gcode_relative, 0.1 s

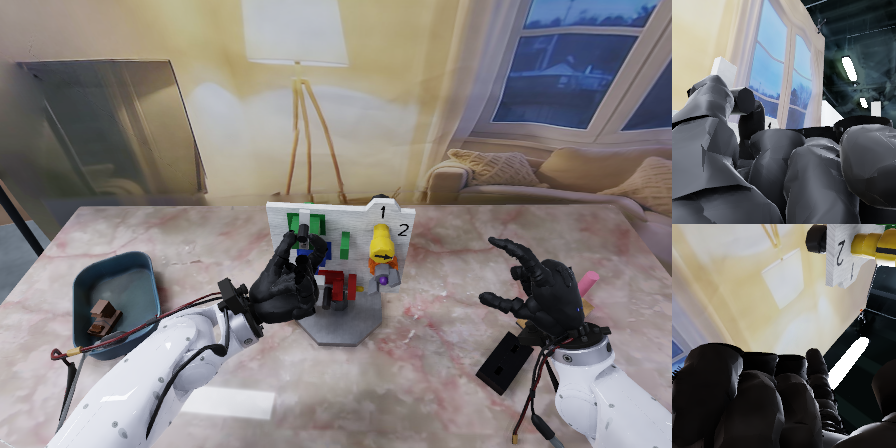R 446 -256 267, 26 96 2, -71 20 -68, 60, tips -33 -115 184, -29 -190 189, -18 -134 104, -4 -136 98, 14 -135 95. L 478 39 307, 82 -8 57, -5 -100 -7, 14, tips 16 142 191, 14 166 179, 1 131 108, 14 131 99, 30 132 94. Camera 91 -13 720, 71 0 -71, 1 -100 0

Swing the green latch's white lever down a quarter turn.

T1 G91 G1 X0.0 Y0.0 Z0.0 A0.0 B0.0 C0.0 S60.9
T2 G91 G1 X-0.2 Y-2.5 Z-0.5 A4.0 B-0.1 C0.0 S13.1
